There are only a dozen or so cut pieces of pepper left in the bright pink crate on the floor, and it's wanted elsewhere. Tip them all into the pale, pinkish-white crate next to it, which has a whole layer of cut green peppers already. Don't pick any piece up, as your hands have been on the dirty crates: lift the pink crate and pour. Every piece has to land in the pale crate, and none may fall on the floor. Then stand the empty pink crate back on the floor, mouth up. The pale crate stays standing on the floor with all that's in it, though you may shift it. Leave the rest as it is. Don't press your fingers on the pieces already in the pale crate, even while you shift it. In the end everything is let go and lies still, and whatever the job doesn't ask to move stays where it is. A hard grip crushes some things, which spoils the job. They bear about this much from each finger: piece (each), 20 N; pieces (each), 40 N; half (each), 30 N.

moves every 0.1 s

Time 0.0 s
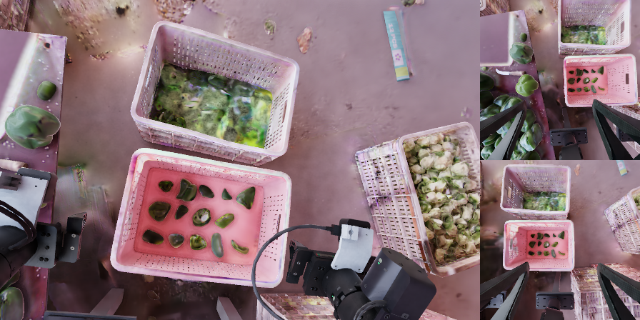C574 R566630235506588546599500486098 L451633249507589544599499485098

R505508504497500500490 L503508504497500500490
R510517507494500501490 L506517508494500501490
R515529512490500501485 L509529514490500502485
R519537514488500501490 L513537518488499502489
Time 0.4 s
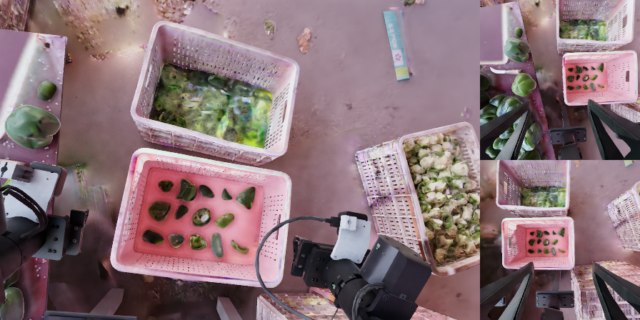C574 R568636237505592540599502485082 L453638251508592538599498484081

R519536514489499501494 L512536518489499503494
R520536513490498500489 L510536518491498503490
R520536513490498499490 L509536517491498503490
R518536511490498499495 L508535516492498503494
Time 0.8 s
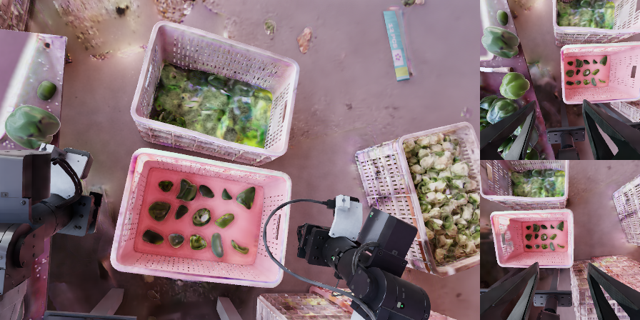C574 R573648241502596529599502485070 L456650256506596526599498484069

R518539511490498499490 L509538515491498503489
R518540510490498499490 L509540514491498503490
R518539508491498499494 L508538513492498503495
R517541508491498499489 L508540512492498503490
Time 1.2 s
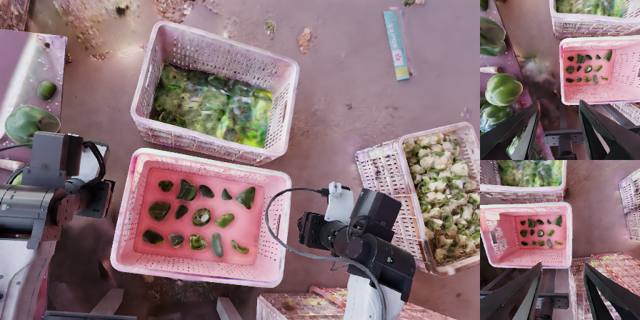C574 R578660245501598519599502485057 L459662260504599517599499485056

R516542507491499500489 L507541511492498503490
R515540506491499500494 L507540510493499502494
R514542505491499500495 L506542509493499502494
R513544504492498499495 L506543508493499502495
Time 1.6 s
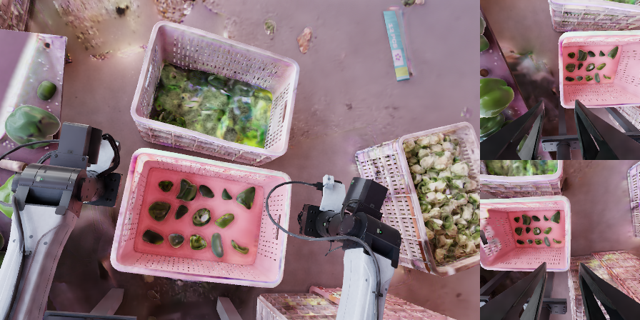C574 R581672248500599511599502484046 L461674263503600509599499486045

R512543503492498499500 L507541507493499502500
R511544502492498500500 L506544506493500503500
R511545502493498500500 L506545505493500503500
R510543500493499500500 L505543503494500503500
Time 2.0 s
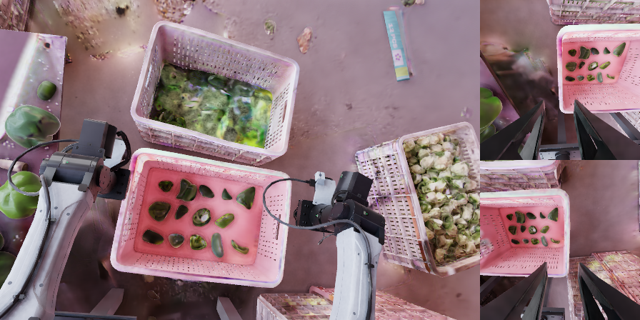C574 R584686250499600505599501485045 L463687265502600503599499486044

R509545499493499500500 L504544503494500502500
R509546499493498500500 L503545502495499502500
R508545498493498500500 L503544501495499502500
R507544497495498499500 L503544499496500502500
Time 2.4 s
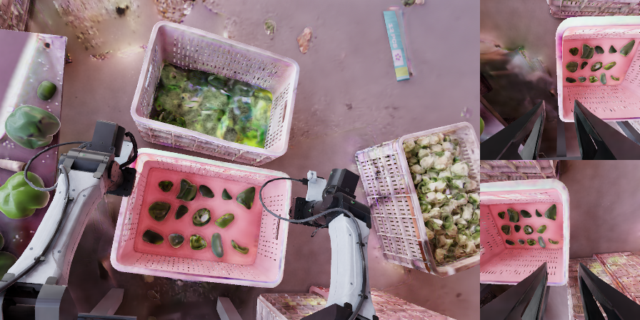C574 R585699251499600500599501485045 L463700267501600499599499486044

R506541496496499499500 L503540499497500502500
R505536496497499499500 L503536499498500502500
R505531497497499500500 L502531499
R504524496 L502523498
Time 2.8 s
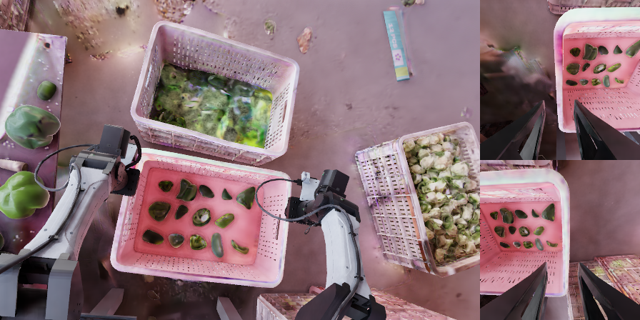C574 R586709252499600499599500485045 L464710268501600498599499486044

R503520495497499500500 L501520496
R502519493497499500500 L501518495497500502500
R501519491496499500500 L501518493496500502500
R501518490496499501500 L500518492496500502500
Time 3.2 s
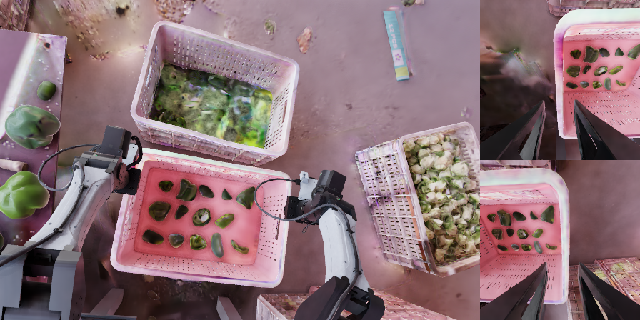C574 R586713252500600500599500484045 L464713269501600499599499486044

R501517490496499501500 L500517491496500502500
R501517491496498501500 L500516491496500502500
R500517490495498501500 L500517492496500502500
R500515490495498501500 L500515491496500502500
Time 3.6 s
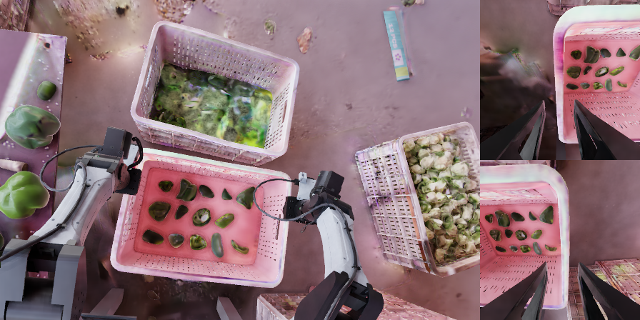C574 R587715253500600501599500484045 L464716269501600500599499486044

R499512489495499501500 L500512490496501502500
R499509489495499501500 L500509490496501502500
R499508489495499501500 L500508491496500502500
R499508489495499501500 L500507490496500502500
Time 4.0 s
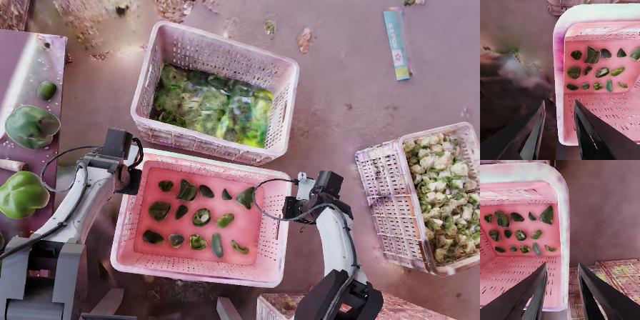C574 R587716253500600501599500484045 L464717269501600500599499486044

R499508489495499501500 L500507490495501502500
R499507489495499501500 L500507491496500502500
R500504492496499501500 L500505492496500501500
R500501494 L499501494
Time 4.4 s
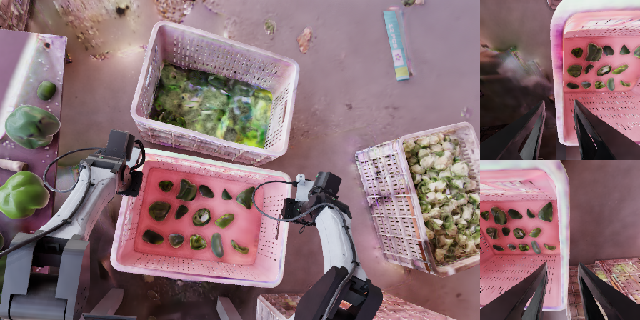C574 R587718251500600498599500485045 L465719268500600498599500486044

R499500495 L499499496
R498499496 L499499496
R498499497 L499499496
R499499498 L499499497
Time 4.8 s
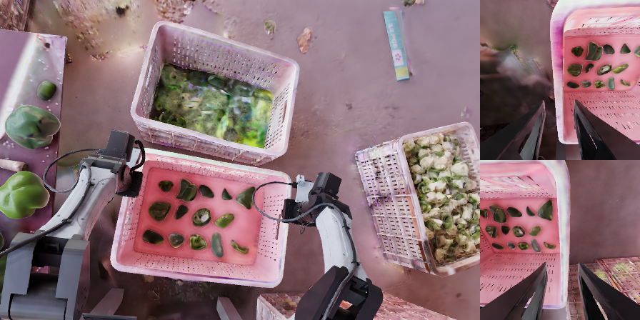C574 R587718250500600497599500485045 L464719267500600497599500486044

hold
hold
hold
R500499502
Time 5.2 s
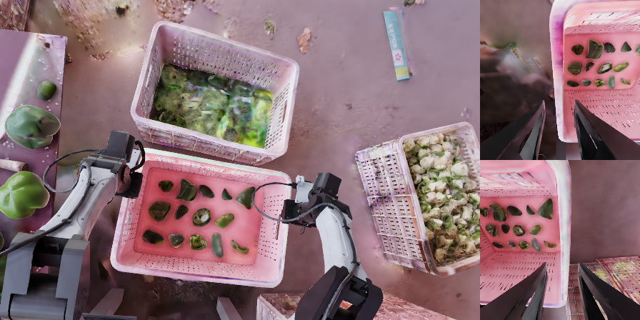C574 R587718250499600496599500486045 L464719266499600495599500486044

R500499502 L500499502
L500499502
R500499502 L500500502
R500499502 L500500502
R500499502 L500500502
R500499502 L500499502
L500499502
L500500502
L501500502
R501508503 L501508501
R502517504501499500500 L502517500
R502528504 L501527501
R503531506 L502531502
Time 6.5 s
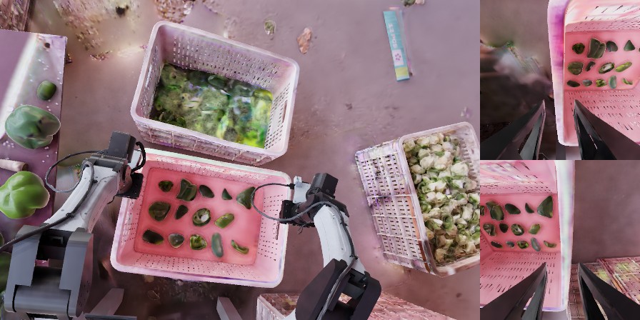C574 R586723249498600494599501486045 L464724266499600494599500486044

R503529506503499499500 L501531501
R503522505503499498500 L501523501503499500500
R502519504503499499500 L502519503504499500500
R501518502 L502516504504499500500
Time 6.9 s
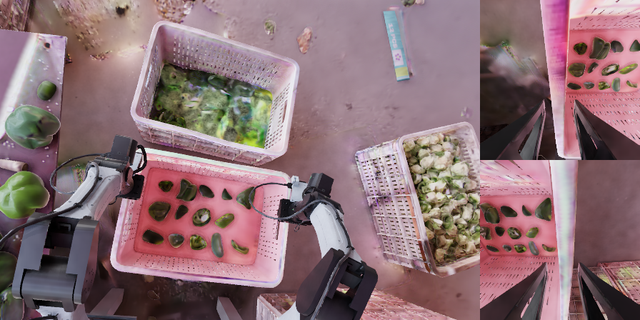C574 R587729251499600495599500486045 L464730266499600494599500487044

R500518500 L502516502503500500500
R500517499 L501516500
R500515499 L501514499
R500515500 L501513499
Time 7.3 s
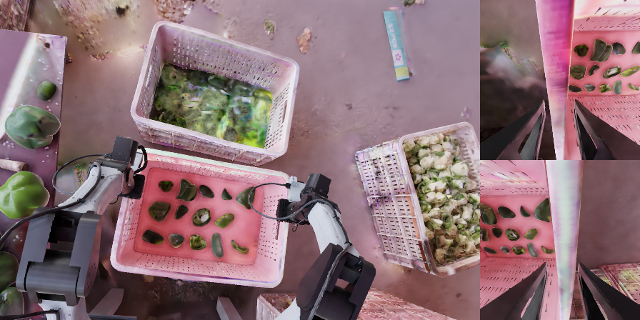C574 R587732251499600495599500486045 L464734266499600494599500487044

R500515499 L501513499
R500514499 L501513499
R499511498501499499485 L501510498502500500485
R499508498501499499485 L501507498502500500485
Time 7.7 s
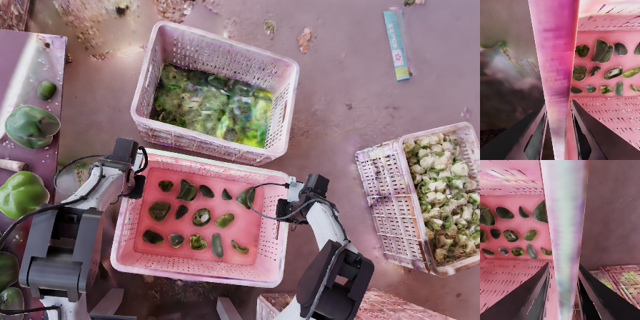C574 R587735251499600496599500486034 L464736266499600495599500487033

R499506498501499500492 L501505498502500500493
R500506498 L501504499
R500505498 L501504499
R500505499 L501503499
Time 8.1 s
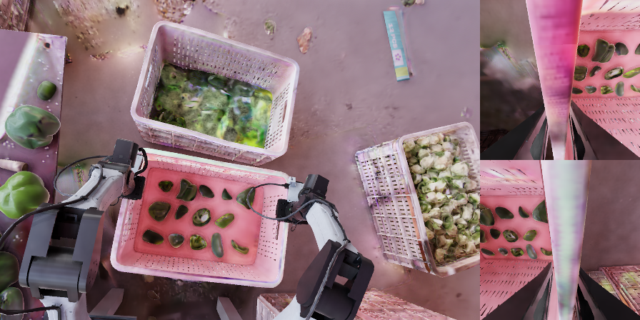C574 R587735251499600496599500486031 L464737266499600495599500488030

R499505498501499500470 L501501501501501500470
R500504499500500500470 L501500501501501500470
R495503499500500502485 L501500501500501500485
R496503499500500501485 L501500501500501500484
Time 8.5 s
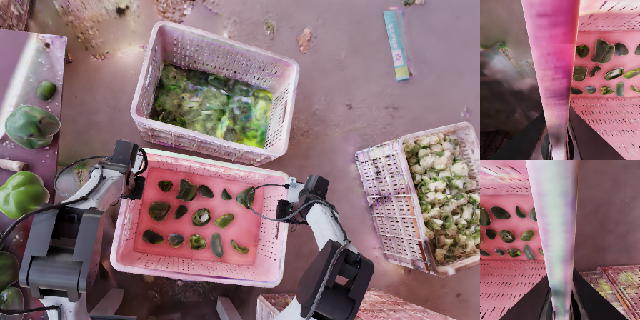C574 R588735251501600496599498487016 L464737266499600496599500487016

R496503499500500501485 L501500501500501500484
R496503499
R496503499
R497503498
R497503498
R497503498
R496503499
R496503498
R497503498
R497493498 L501490501
R497482497 L501480501
R497464497499501501490 L500464501
R497447496 L500447501499501500490
R496425496 L498426501
R496428498 L498430502
R496417501501501499490 L496422503
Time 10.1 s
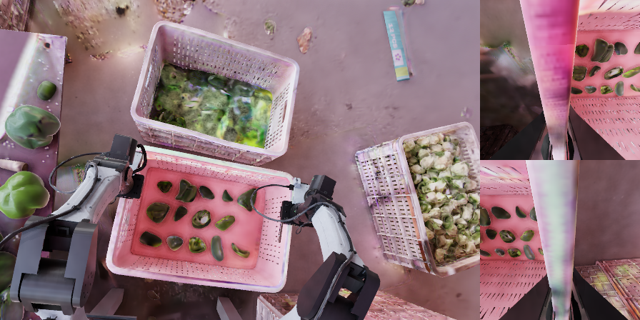C574 R588725249500600495599499485016 L464726266499600494599500485016

R494413502 L494419502502500499490
R494426500 L493432499
R491418499501500499490 L490425496
R488412497502500498490 L487420494502499499490
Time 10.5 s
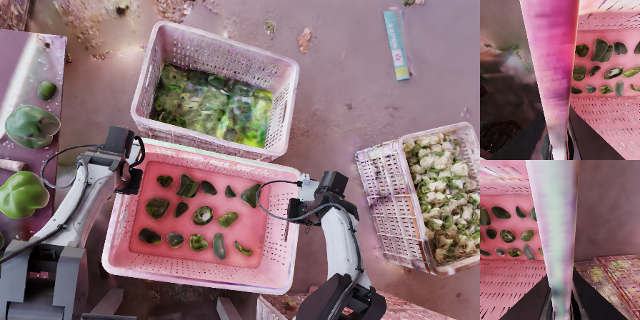C574 R588711251500600497599499485016 L465712268499600496599500485016

R488424496 L488432493
R485416495502499498490 L487424491
R484411493503499498490 L485420490503499498490
R486424492502500498490 L487433489503499498490
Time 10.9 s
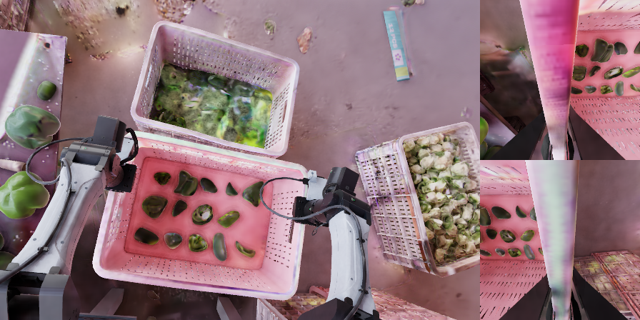C574 R586696251501600498599499485016 L463697268500600497599500485016

R484416489504500497490 L485426486504499498490
R483410486506500496490 L485423486506500497490
R485423486505500497490 L487434488505500498490
R485415485508501496490 L487429487508500497490
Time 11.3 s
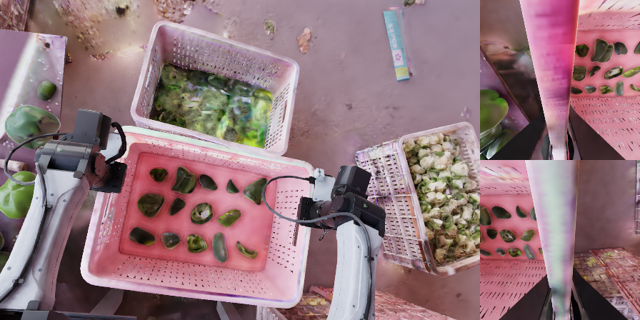C574 R584681250502600501599498485016 L460684268501600500599499485016

R486410487513501494490 L489427492513501495490
R488423489511501495490 L490438493512501496490
R488415491516501493490 L490432498516501495490
R490412497521502492490 L494430507521501493490
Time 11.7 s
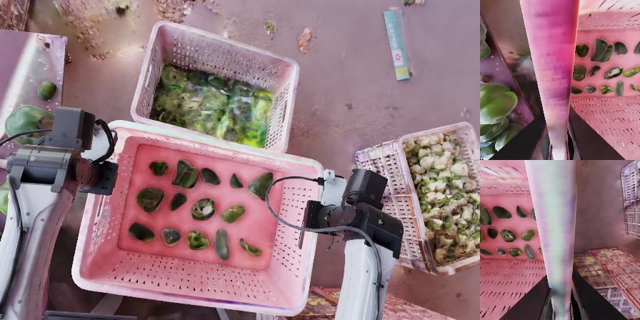C574 R582667249505600508599497484016 L459672268505600508599496484016

R491425497518502493490 L495441507519501494490
R493419501523502491490 L496436513523501494490
R497414506526502490490 L500431522527501493490
R497424506524502491490 L500439520524501494490
